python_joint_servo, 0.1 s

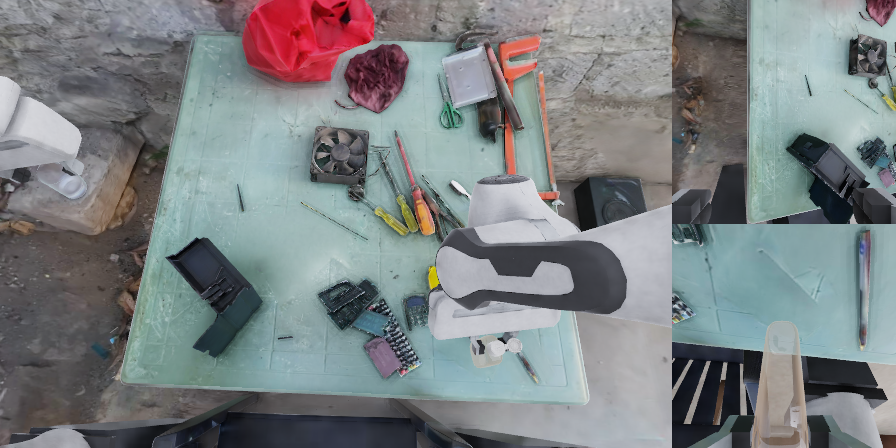R joints 13 7 12 -151 11 114 53, 223 -287 118, -69 -10 -71, 15 -99 0, 27. L joints 15 -26 -18 -145 -28 118 58, 401 361 338, 0 -29 -96, 0 -96 29, 78. Camera 122 -39 860, 38 1 -92, 3 -100 0
right.servo_j([0.232, 0.119, 0.205, -2.639, 0.201, 1.994, 0.925])
right.gripper.move(0.027)
left.servo_j([0.270, -0.448, -0.308, -2.538, -0.483, 2.060, 1.016])
left.gripper.move(0.078)

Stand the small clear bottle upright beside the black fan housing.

right.servo_j([0.230, 0.108, 0.203, -2.638, 0.200, 1.971, 0.926])
right.gripper.move(0.024)
